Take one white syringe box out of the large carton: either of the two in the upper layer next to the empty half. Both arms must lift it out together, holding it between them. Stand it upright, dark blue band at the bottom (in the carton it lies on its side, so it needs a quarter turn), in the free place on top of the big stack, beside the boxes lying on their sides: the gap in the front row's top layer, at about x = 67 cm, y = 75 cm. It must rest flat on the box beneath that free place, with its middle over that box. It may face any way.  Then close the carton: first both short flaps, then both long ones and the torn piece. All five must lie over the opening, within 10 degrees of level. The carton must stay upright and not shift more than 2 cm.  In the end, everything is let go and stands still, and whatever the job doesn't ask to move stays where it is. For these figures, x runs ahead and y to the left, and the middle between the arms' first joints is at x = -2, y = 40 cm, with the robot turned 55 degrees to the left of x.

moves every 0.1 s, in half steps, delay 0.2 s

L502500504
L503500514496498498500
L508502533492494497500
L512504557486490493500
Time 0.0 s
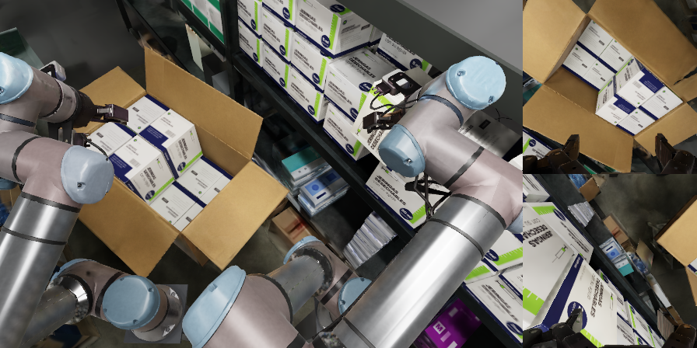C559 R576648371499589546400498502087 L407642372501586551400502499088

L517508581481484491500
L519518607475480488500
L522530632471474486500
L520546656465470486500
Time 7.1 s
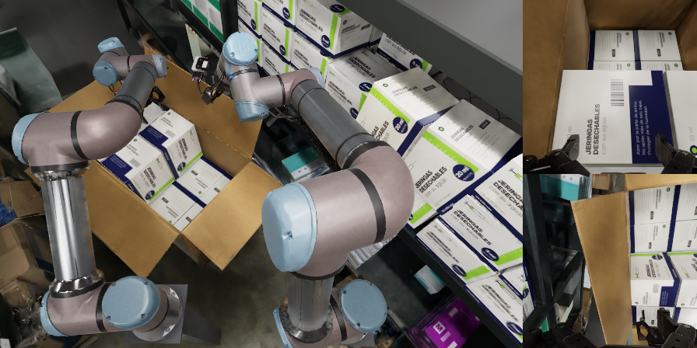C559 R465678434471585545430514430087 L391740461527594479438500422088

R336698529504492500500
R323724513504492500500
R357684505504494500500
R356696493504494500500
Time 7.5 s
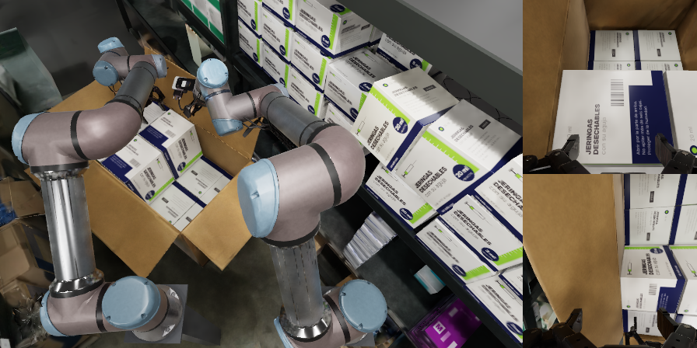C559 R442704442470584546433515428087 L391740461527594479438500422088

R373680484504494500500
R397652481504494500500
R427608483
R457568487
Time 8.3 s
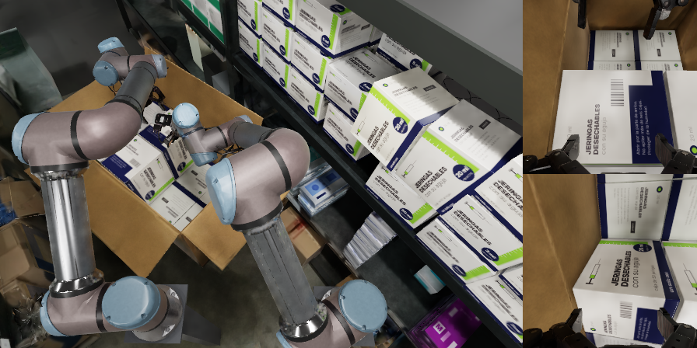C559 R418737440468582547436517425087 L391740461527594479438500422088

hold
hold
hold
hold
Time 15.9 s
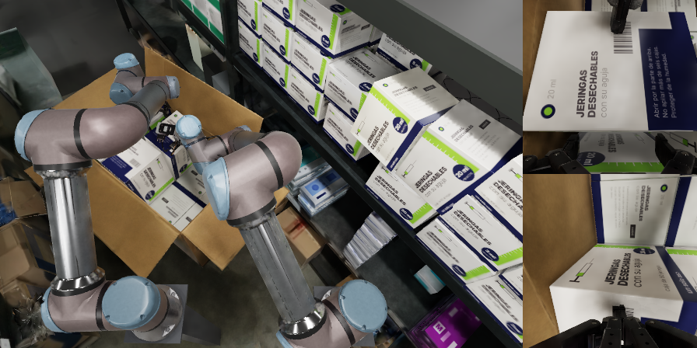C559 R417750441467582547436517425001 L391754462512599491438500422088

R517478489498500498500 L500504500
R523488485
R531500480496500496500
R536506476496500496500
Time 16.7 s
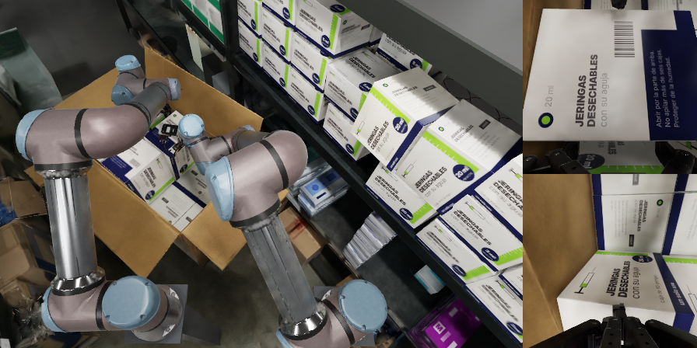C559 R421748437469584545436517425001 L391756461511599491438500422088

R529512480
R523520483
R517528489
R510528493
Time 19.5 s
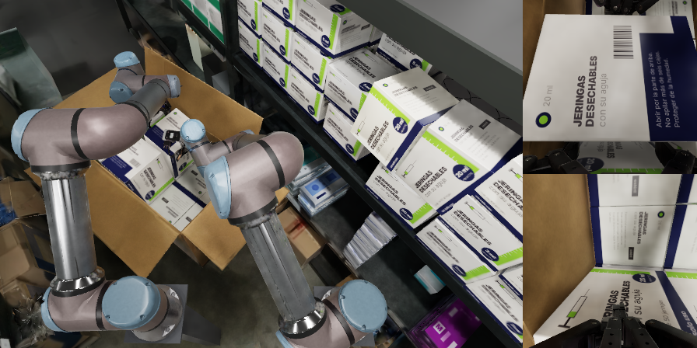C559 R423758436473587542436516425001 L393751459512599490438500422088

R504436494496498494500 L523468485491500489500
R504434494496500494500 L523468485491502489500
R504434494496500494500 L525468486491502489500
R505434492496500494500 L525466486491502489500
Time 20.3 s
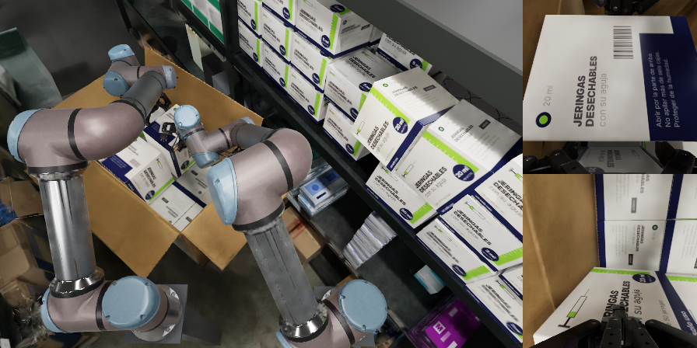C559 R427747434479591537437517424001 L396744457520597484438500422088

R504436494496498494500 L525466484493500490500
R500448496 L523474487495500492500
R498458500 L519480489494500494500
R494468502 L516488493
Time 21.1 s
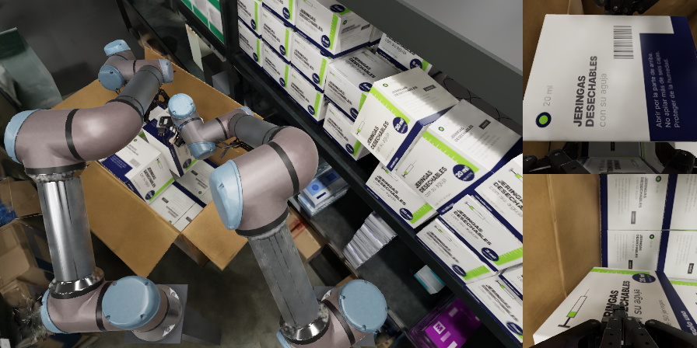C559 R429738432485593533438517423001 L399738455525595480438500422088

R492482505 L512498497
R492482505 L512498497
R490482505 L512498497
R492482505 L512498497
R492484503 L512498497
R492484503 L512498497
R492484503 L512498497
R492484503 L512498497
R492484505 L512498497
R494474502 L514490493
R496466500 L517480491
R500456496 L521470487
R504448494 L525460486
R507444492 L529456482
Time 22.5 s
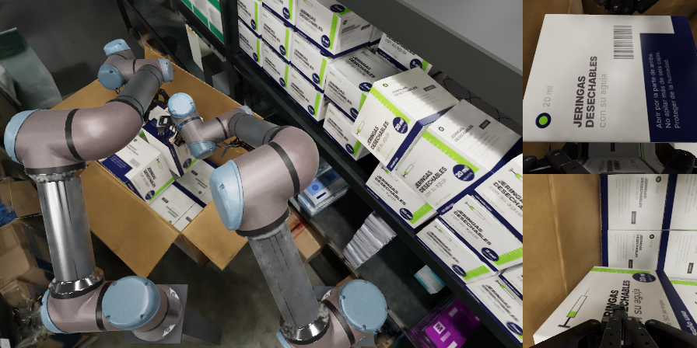C559 R429737431485593533439517423001 L399737455526595480438500422088

R509442491 L531452482
R509446491 L531456482
R509446491 L529456482
R509444491 L529456482
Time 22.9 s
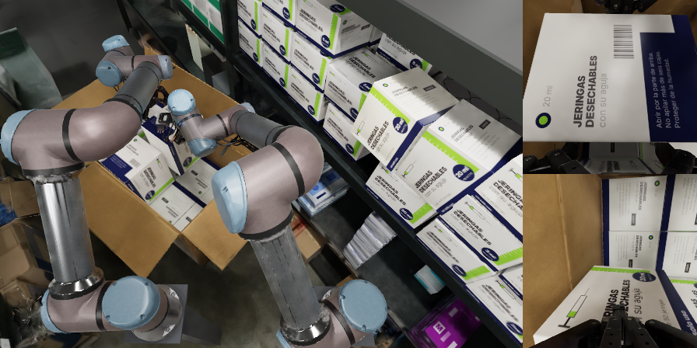C559 R430732430485593533439517423001 L400733453526595480438500422088

R509444491 L529454480
R509442491 L531452480
R509442489 L531452480
R509442489 L531450480
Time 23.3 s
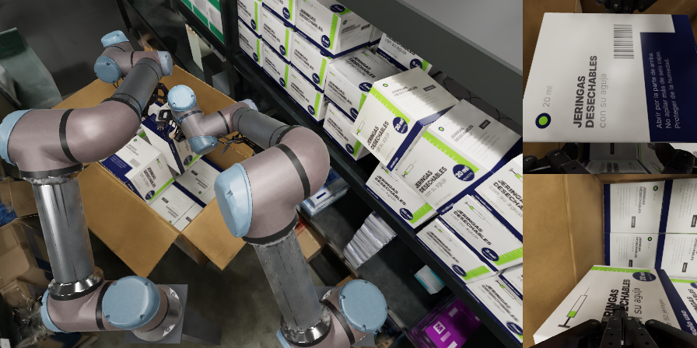C559 R432727429485593533439517423001 L402728452526595480438500422088

R509442489 L531450480
R507450490 L529458482
R507450492 L529458484
R509450493 L529458482
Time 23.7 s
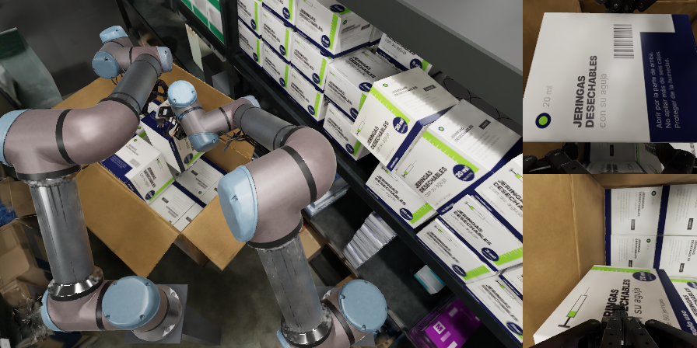C559 R434721427485593533439517423001 L403723451526595480438500422088

R509448491 L529456482
R509444489 L531454482
R511442489 L531452480
R511442489 L531450480
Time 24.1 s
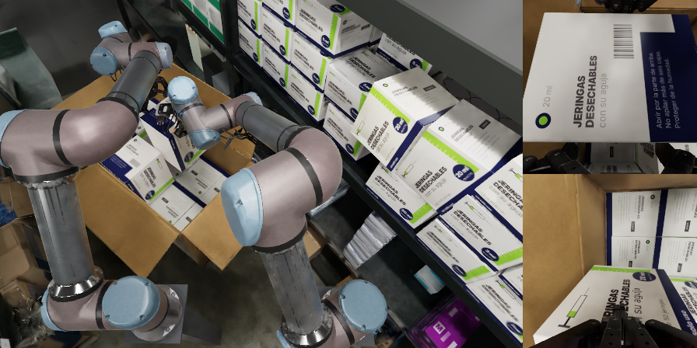C559 R435717426485593533439517423001 L405718449526595480438500422088

R511442489 L531448480
R509446491 L531452480
R509446491 L531452480
R509446491 L531452480
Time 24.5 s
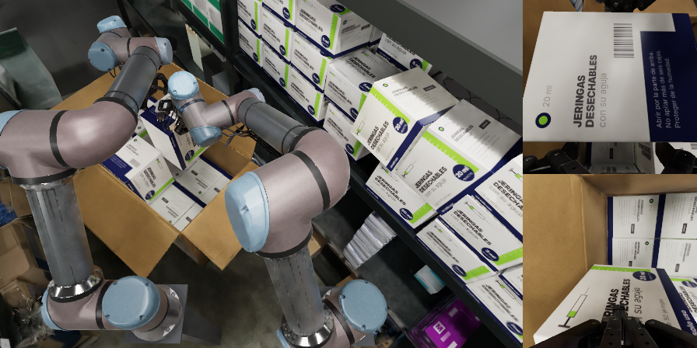C559 R437712425485593533439517423001 L406713448526595480438500422088

R511446489 L533452480
R511444489 L533450480
R511444489 L533450478
R511444489 L531448480
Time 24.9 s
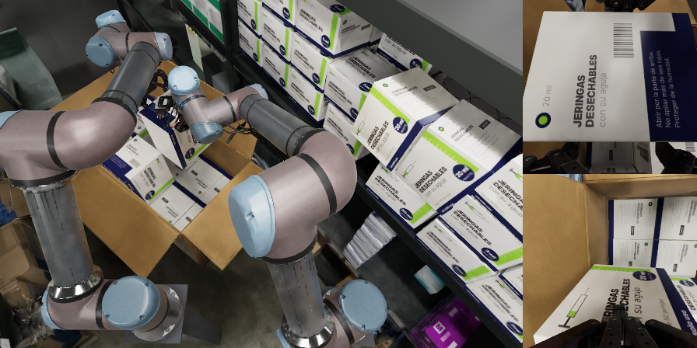C559 R438706423485593533439517423001 L408708446526595480438500422088

R511444489504498500500 L531448480500500498500
R511448491 L529452480
R511448491 L529452480
R511448491 L531452480502498496500
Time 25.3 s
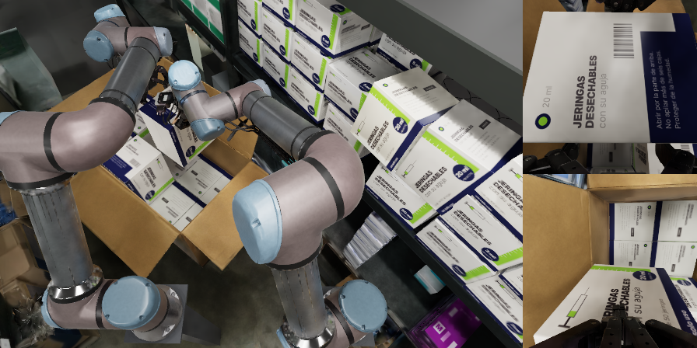C559 R440701422485593533439517423001 L410702445526595480438500422088

R513446491504498500500 L531450480
R513444491 L531450478
R513444491504496500500 L531450478500498496500
R513444491504496500500 L531450478500498496500
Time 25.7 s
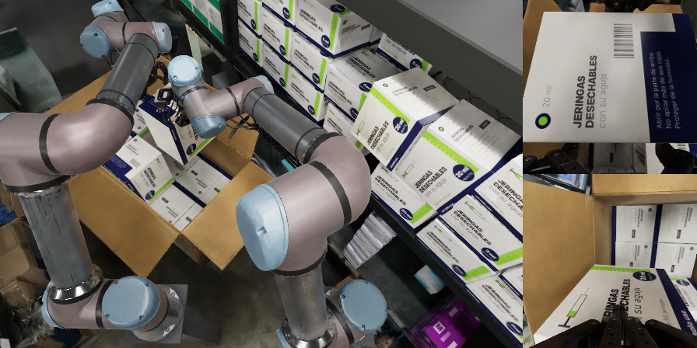C559 R442696420485593534439519423001 L412697443526595481438501421088

R513442491504496500500 L529450478500496496500
R510446493506496500500 L529452480
R510444493506496500500 L529452480502496496500
R510446493506496500500 L529452480502496496500
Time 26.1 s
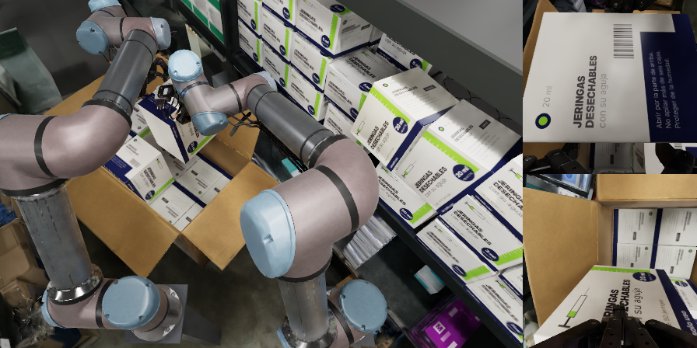C559 R444691419485593534440519422001 L413692442527595482439502421088

R512444493506494500500 L529450480504496494500
R513444491506494500500 L529450480504496494500
R513444491506494500500 L529450480504496494500
R513442491506494500500 L529450480504496494500
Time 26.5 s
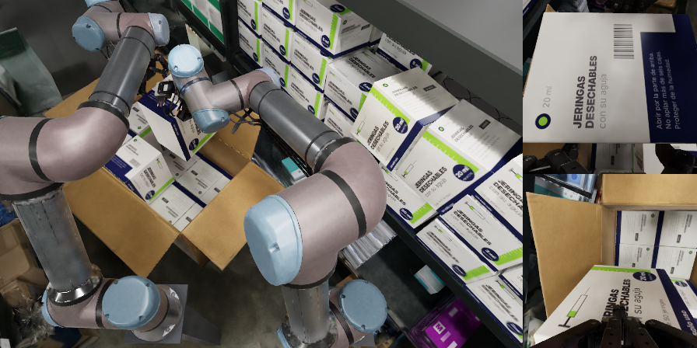C559 R446685418486592536442521422001 L415686440528595484441504419088

R513444491506494500500 L529450480502496494500
R510448493506494500500 L529454480502496496500
R510446493506494500500 L529454480502496496500
R510446493506494498500 L529452480502496496500
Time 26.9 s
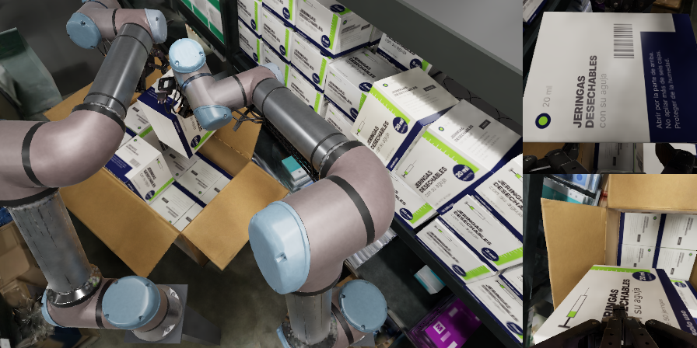C559 R448680417486592537444523421001 L417681438530595486442506418088

R510446493506494498500 L529452480502496494500
R510444493508494499500 L529450478504494494500
R513444491508494499500 L529450478504494494500
R513444491508494501500 L529450478504494494500
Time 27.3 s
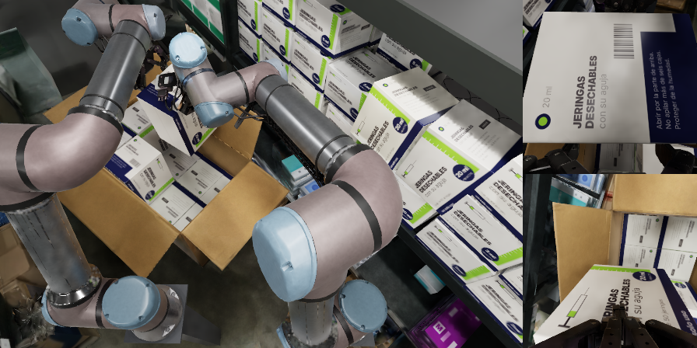C559 R450675416486591538446525420001 L418676437531594488444508418088

R513444491506494500500 L531448478504494494500
R511448491506494500500 L529454480504496494500
R511448491506494500500 L529452480504496494500
R511448491506494498500 L529452482504496494500
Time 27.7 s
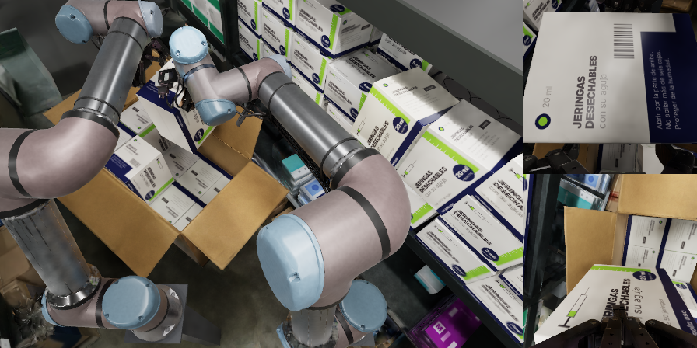C559 R452669415486591540448527419001 L420671435532594491446510416088

R511446491506494498500 L529452482502496494500
R513446491506494498500 L529450480502496494500
R513444491506492498500 L529450480502496494500
R513444491506492498500 L529448480504494494500
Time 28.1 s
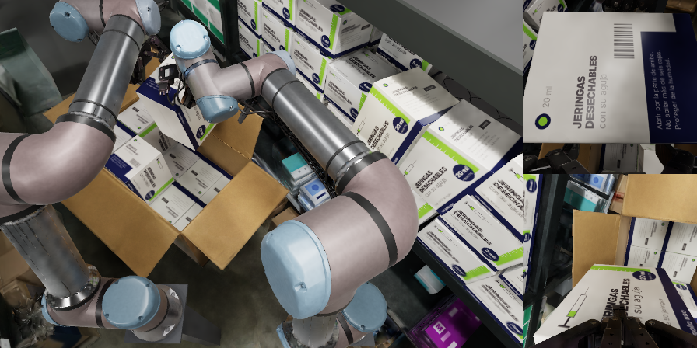C559 R454664414486590541450529419001 L421666433534594494448513415088

R513444491506492498500 L529448480504494494500
R511450491506494500500 L529452482504496494500
R513452491508494499500 L531454480504496494500
R517454491508494499500 L533456480506496494500
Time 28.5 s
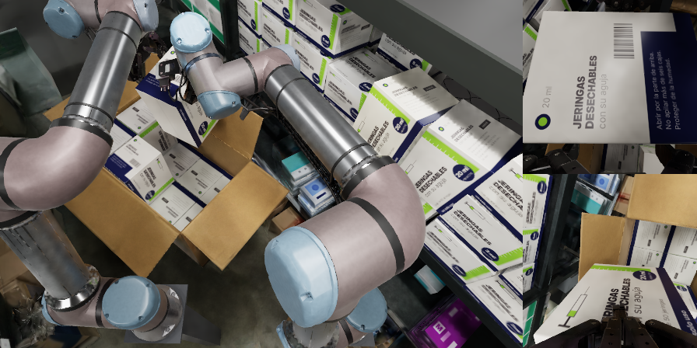C559 R456659413487590542452532418001 L423660431535594496450515414088

R519452489510494499500 L537456480509496493500
R521452489510494497500 L539456481509496493500
R523454487510494497500 L541454479509496493500
R525454488510494497500 L543454479509496493500
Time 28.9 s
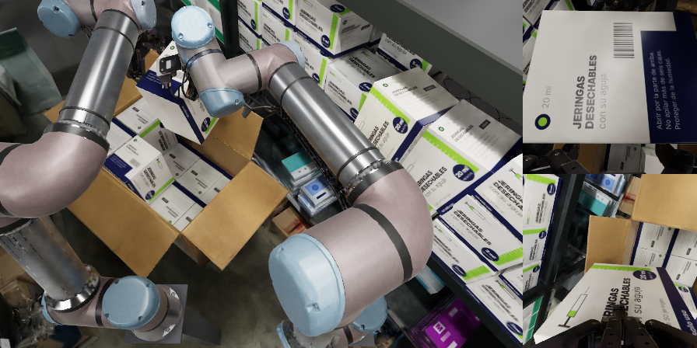C559 R458654412487589544454534418001 L424656430536593499452517414088

R521462489508496499500 L539460481507496492500
R523466489510496497500 L543466483509498493500
R527472490512496497500 L547470483511498491500
R531472490514496495500 L551472483513498491500
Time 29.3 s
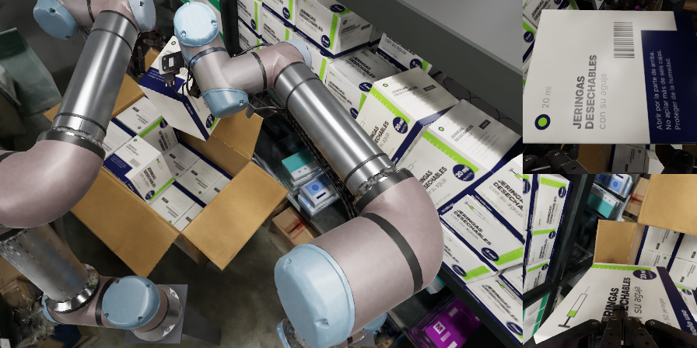C559 R461649410488587548457539418001 L428651428538592503455522414088

R535474488516496495500 L555472484515498489500
R539474488516496493500 L557472482515498489500
R535476488516496495500 L553474483515500489500
R537480488516498493500 L555478486515500489500
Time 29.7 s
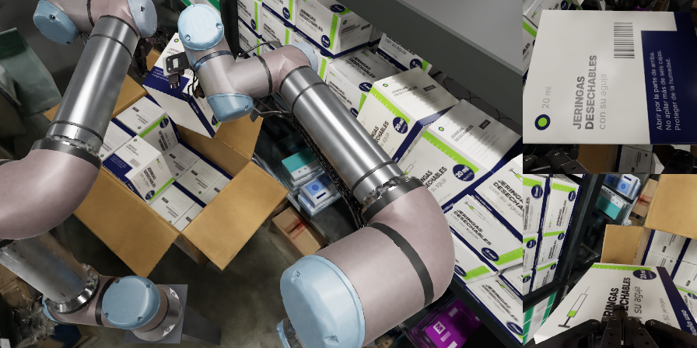C559 R465646410489585551459543420001 L431649427540591508456526414088

R537486490516498493500 L559482486517500489500
R541488491518498493500 L561486486517500489500
R543492491518498493500 L563488486519502489500
R543492489518498493500 L563490486519502489500
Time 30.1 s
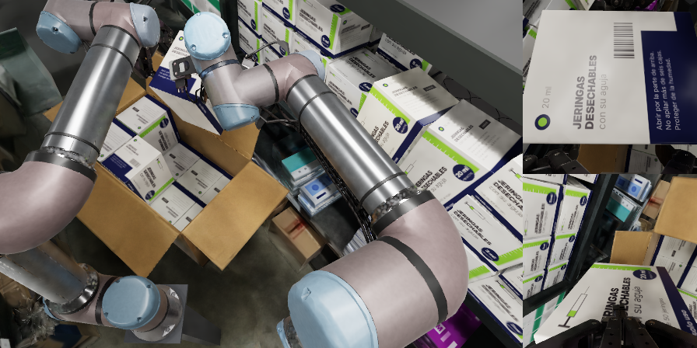C559 R470644408491582557461549422001 L436647425543589514458533416088

R543494489518498493500 L565490486519502487500
R535494490516498495500 L555490488515502489500
R535494492516498493500 L555492488515502489500
R535494492516498493500 L555492488515502489500
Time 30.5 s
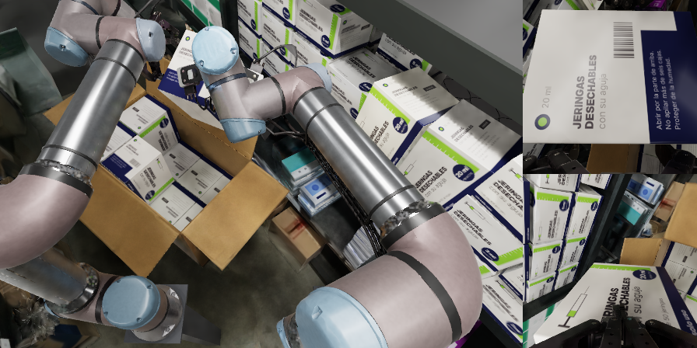C559 R475644407494578562463556426001 L442646425546586521459541419088

R539496490518498493500 L559492488517502489500
R541496491518498493500 L561492488517502489500
R543496491518500493500 L563492486519502489500
R545496489518500493500 L565492486519502489500
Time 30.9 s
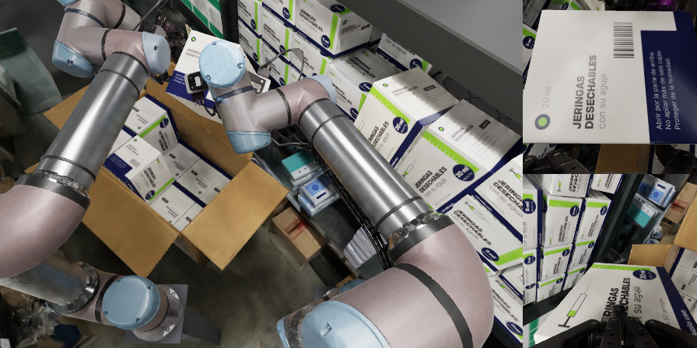C559 R481643406497573568466563430001 L447646424550583527461549422088

R535496490516500493500 L555492488515502491500
R535496490516498493500 L555492488515502489500
R535496490516498493500 L557492486515502489500
R539496490518498493500 L559492486517502489500
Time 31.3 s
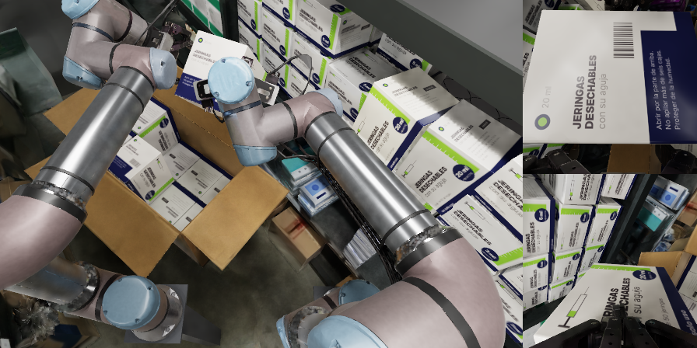C559 R486643406500568573468569435001 L453646423552579533463556426088

R543496491518498493500 L561490486519502489500
R543496491518498493500 L563490486519502489500
R543496489518498493500 L563490486519502489500
R535496490516498493500 L555492486515502491500
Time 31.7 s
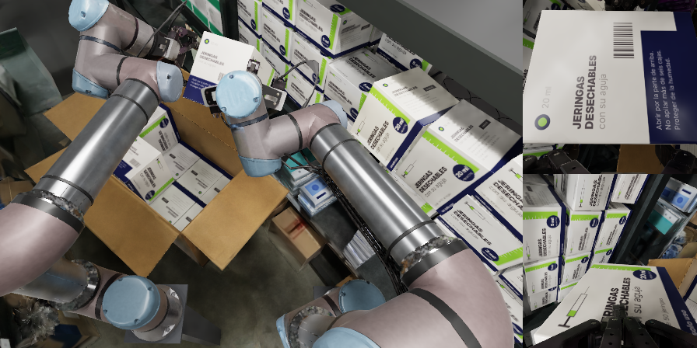C559 R492643405502563578470575440001 L458646422555574538465562430088

R537496490516498493500 L555492486515502491500
R537496490516498493500 L555492486517502489500
R539498490518498493500 L557492486517502489500
R541498491518498493500 L561492486519502489500
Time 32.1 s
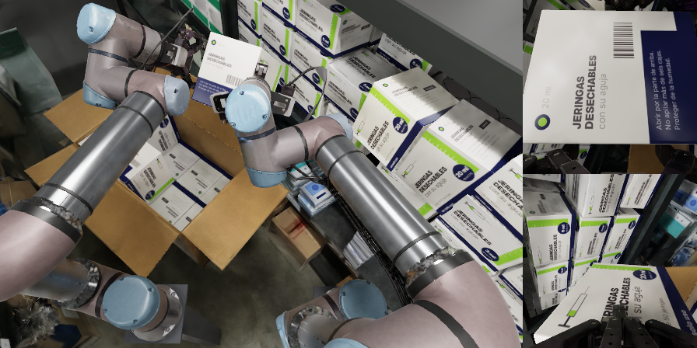C559 R497643404504557582473579446001 L464645422557570543467568434088

R543498489519498491500 L563490484519502489500
R543496489519498491500 L563490484519502489500
R535496490516498493500 L553490485515504491500
R535496490516498493500 L553492485515504489500
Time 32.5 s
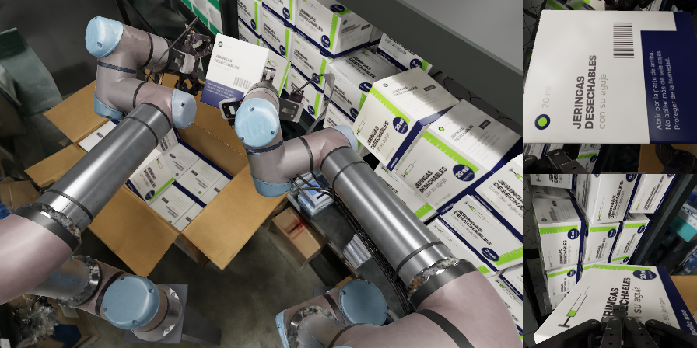C559 R502643403506551586476584452001 L469645421560564548470573439088

R535498490516500493500 L555492486517504489500
R537498488519500491500 L557492486517504489500
R541498489519500491500 L561492484519504489500
R541498487519500491500 L563490484519504489500
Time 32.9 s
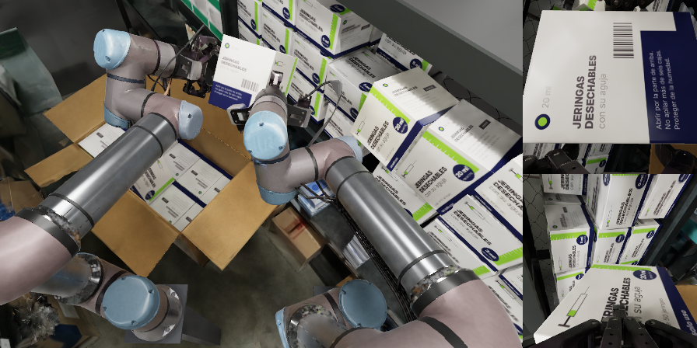C559 R507643402508545589479588458001 L474645420562559552472578444088

R541498487519500491500 L563492484519504489500
R541496487519500491500 L563492484519506487500
R541498485519502489500 L561492484519506487500
R539498484521502489500 L561492484519508485500
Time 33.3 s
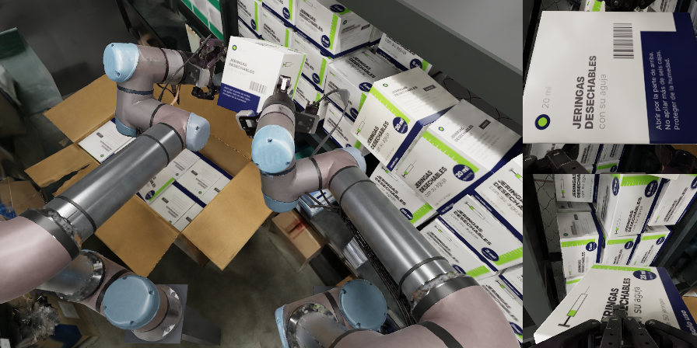C559 R513643401510537592482592465001 L480645419565552556475583451088

R539498483521504487500 L563492484521508485500
R539498483521504487500 L563492484521508485500
R531498486517504491500 L553494485517508489500
R531500484517504489500 L553494485517510489500
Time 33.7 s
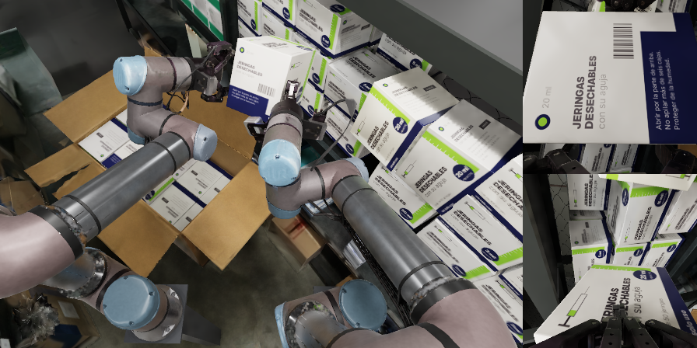C559 R518642399513529595486595473001 L486644418568544558479588458088

R529500482517506489500 L553494485517512487500
R531500480517508487500 L557494484519514487500
R533500478519510487500 L559494482519516485500
R529500480517508487500 L555494484519514487500
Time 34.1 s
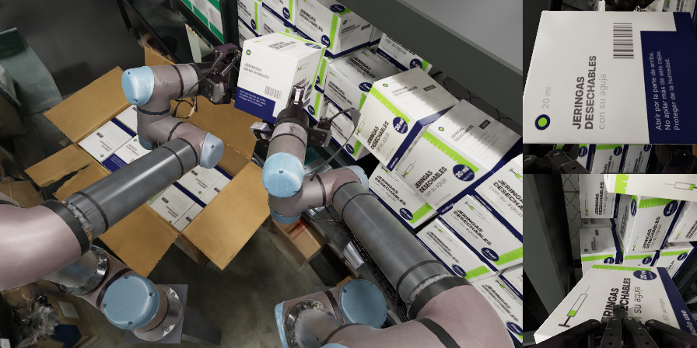C559 R523642397517521596490598480001 L491644418571537560482592466088

R529500478519510487500 L555494482519514485500
R527500478519510487500 L555494484519516485500
R530500476519510487500 L557492482521516485500
R530500476519512487500 L557492482521518485500
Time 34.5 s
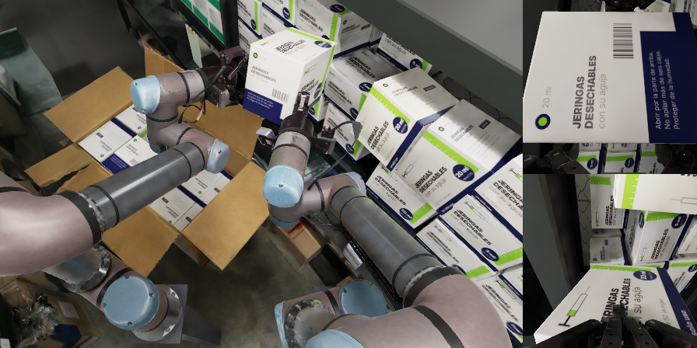C559 R527641395523513597494599488001 L497644417576528559485595474088

R526500478517510487500 L553492483519516487500
R523502479517510487500 L549492483517516487500
R521502481515508489500 L547494483517514489500
R519502481515508489500 L545492483515514489500
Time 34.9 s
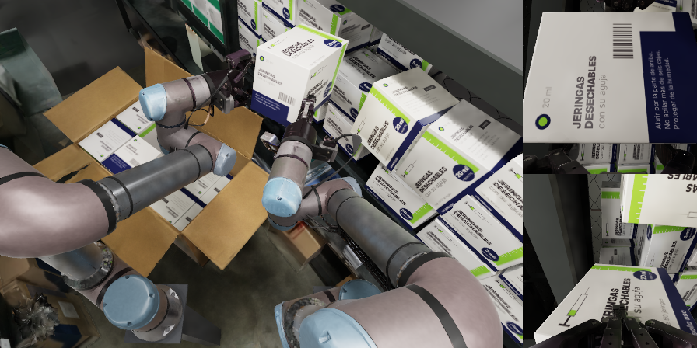C559 R531641392528504596499600496001 L501643416580520557489598481088

R519502483513506491500 L543492483515512489500
R517502485513506491500 L541492485515512489500
R515502487511506491500 L539492484513512491500
R515502489511506491500 L537492484513512491500
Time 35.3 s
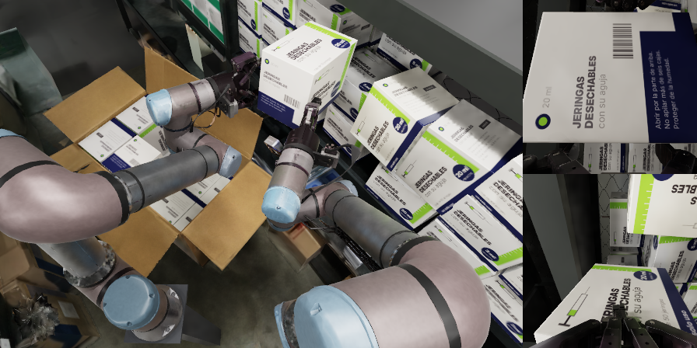C559 R535641390532496595504600503001 L506643415583512554493599489088

R511502491509504493500 L531494486509510493500
R509502493506504494500 L529494486508510495500
R506502494506502494500 L527494488508508495500
R506502494506502494500 L525494488506508494500
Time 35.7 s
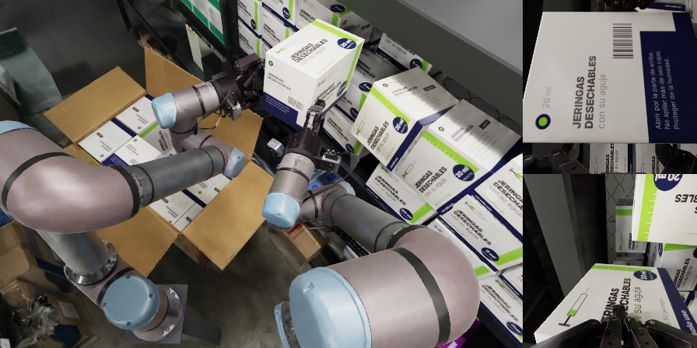C559 R537641388535490593507599507001 L509643414585507552496600494088

R506502494506502494500 L525494488506508494500
R504502494504502496500 L525494488506508494500
R504502496504502496500 L523494487506508496500
R504502496 L523494487506508496500
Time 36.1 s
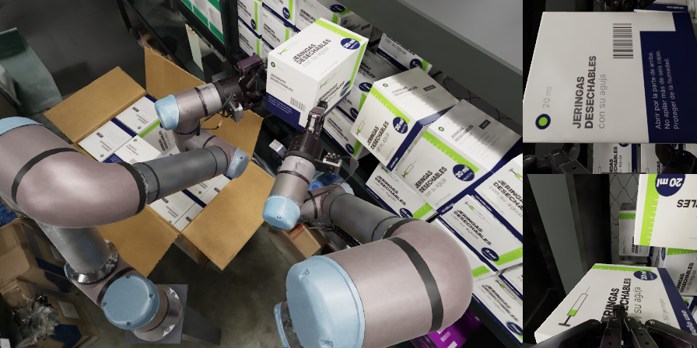C559 R538641387536487592509599510001 L511642414586504550498600496088

R502502496504502496500 L521494487506506496500
R502502498 L519494487506506496500
R502502498 L519494489504506496500
R502502498502500496500 L519494489504506496500
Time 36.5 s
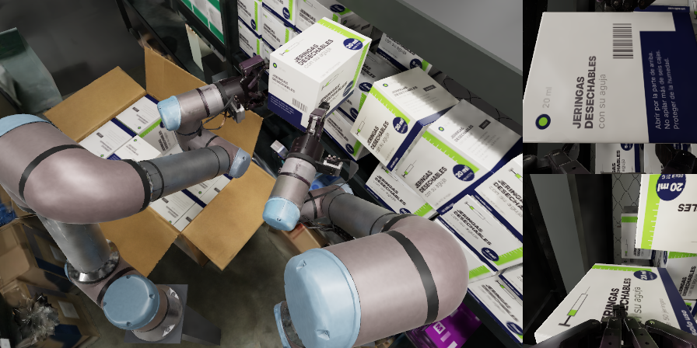C559 R539641387538485591511599512001 L513642413587502549499600498088

L519494489504506496500
R500502498502500496500 L517494489504506496500
R500502498 L517494489504506496500
R500502498502500496500 L517494489504506496500
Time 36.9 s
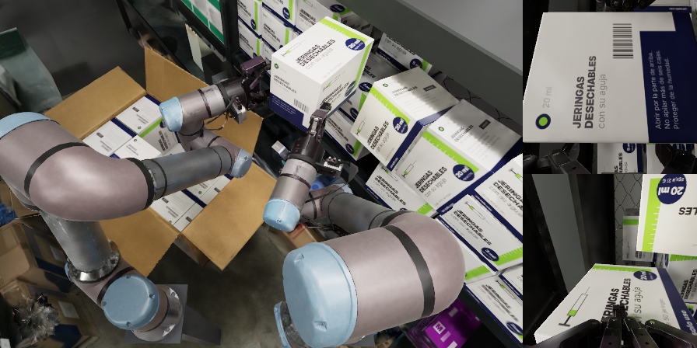C559 R540641386539483591512598513001 L514642413588499548501600500088

L517494489504506498500
R500502498504500496500 L517494489504506498500
R500502498 L517494489504506498500
L515494489504506498500
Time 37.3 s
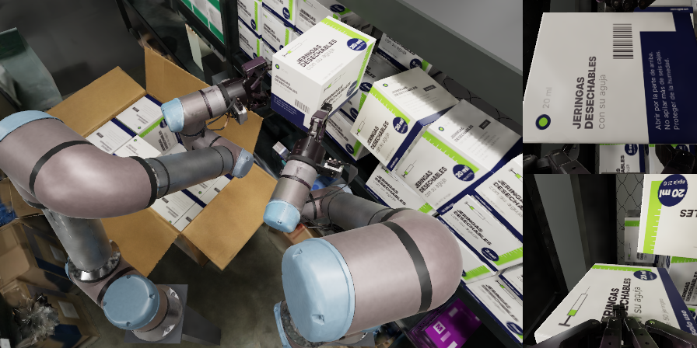C559 R541641386539482590513598514001 L515642413588498547502600502088

L513496489
L511496491
R496502502 L511496491
R496502504 L509496491
